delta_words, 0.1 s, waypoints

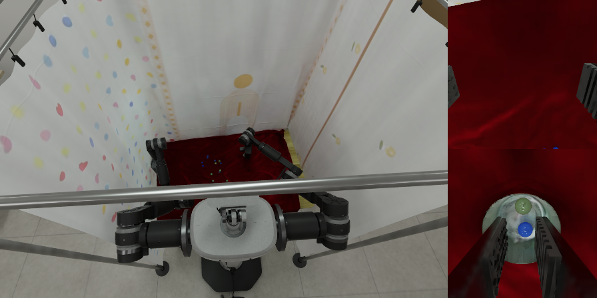R 134 1387 764, -1 100 0, 12 1 99, 19. L -433 1307 634, 0 100 1, -1 -1 100, 80. Camera 1429, -2 86 51, 100 2 0

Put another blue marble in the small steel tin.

R up 20 tipaway 0 close 1 L left 2 down 1 away 2 tipaway 0
